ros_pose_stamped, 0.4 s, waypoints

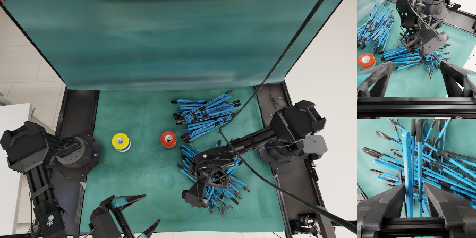R -158 -123 139, -15 -32 -94, 42 84 -35, 20. L -259 96 365, 49 -76 -43, -84 -54 1, 70. Camera -287 19 980, 43 -2 -90, -4 -100 0
right_pose: {position: {x: -0.1585, y: -0.1229, z: 0.1387}, orientation: {x: -0.224, y: -0.958, z: 0.175, w: 0.038}}
right_gripper: {position: 0.0202}
left_pose: {position: {x: -0.2586, y: 0.0958, z: 0.3649}, orientation: {x: 0.746, y: -0.402, z: 0.465, w: 0.258}}
left_gripper: {position: 0.0697}

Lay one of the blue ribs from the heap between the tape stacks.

right_pose: {position: {x: -0.1450, y: -0.0976, z: 0.1432}, orientation: {x: -0.198, y: -0.967, z: 0.157, w: 0.034}}
right_gripper: {position: 0.0002}
left_pose: {position: {x: -0.2584, y: 0.0956, z: 0.3649}, orientation: {x: 0.746, y: -0.401, z: 0.465, w: 0.258}}
left_gripper: {position: 0.0702}
